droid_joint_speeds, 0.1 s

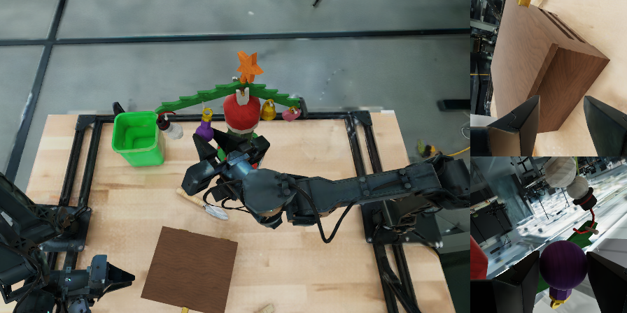R joints 5 101 83 15 58 -152, 109 36 365, 80 60 -3, -53 73 43, 35. L joints -64 63 19 -8 -53 27, -141 241 101, 2 -88 -48, -29 46 -84, 32. Camera -149 -7 843, 40 -2 -91, -3 -100 1

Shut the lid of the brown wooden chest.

[-0.01, 0.00, -0.03, 0.02, 0.03, 0.05, 0.64, 0.00, 0.00, 0.00, 0.00, 0.00, 0.00, 0.58]
